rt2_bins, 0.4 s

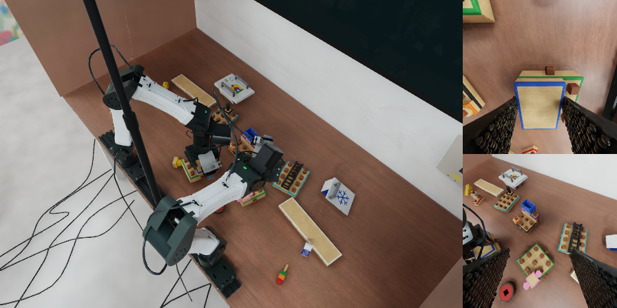R 299 -149 185, 58 48 -66, 59 -80 -7, 91. L 199 35 68, -4 3 -100, -97 25 4, 63. Camera -168 -549 1070, 38 44 -81, 76 -65 0

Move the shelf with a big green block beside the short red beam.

0 128 128 128 128 128 128 0 144 163 132 130 129 146 195
